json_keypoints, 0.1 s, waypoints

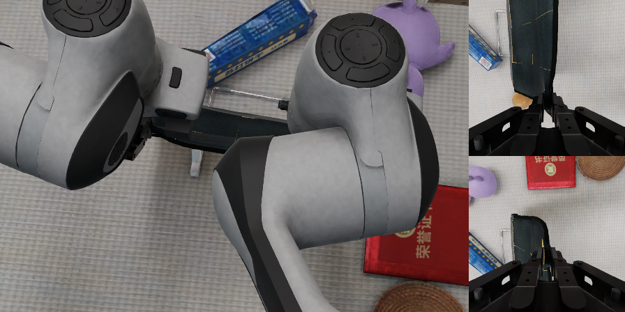R 448 -85 284, 4 1 -100, -100 3 -4, 9. L 457 128 284, 4 0 -100, -100 3 -4, 9. Camera 183 -29 1103, 29 4 -96, 15 -99 0
{"right": {"points": [442.9, -86.4, 403.4, 462.5, -85.9, 284.2, 433.3, -84.9, 282.9]}, "left": {"points": [452.1, 127.8, 404.3, 442.6, 128.1, 283.8, 471.8, 127.3, 285.0]}}

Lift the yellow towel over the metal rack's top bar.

{"right": {"points": [440.1, -89.2, 404.4, 456.5, -89.6, 285.1, 436.3, -88.9, 284.0]}, "left": {"points": [450.2, 128.4, 403.4, 444.4, 128.7, 283.1, 464.5, 128.0, 283.9]}}
